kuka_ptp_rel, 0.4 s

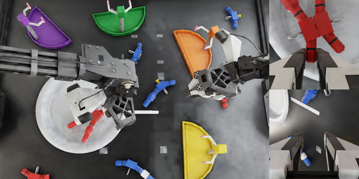R joints -18 -15 63 87 18 -15, 35 -144 94, -11 69 -72, 7 -71 -70, 28. L joints 3 27 3 -6 77 160, 1 75 64, -13 26 -96, 90 44 0, 14. Camera -160 2 802, 28 0 -96, 0 -100 0

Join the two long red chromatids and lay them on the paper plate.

R: PTP_REL {A1 0.00, A2 0.01, A3 0.04, A4 0.07, A5 -0.03, A6 -0.14}
R: GRIP(28.0)
L: PTP_REL {A1 -0.13, A2 8.41, A3 -7.49, A4 0.77, A5 7.50, A6 6.27}
L: GRIP(0.0)
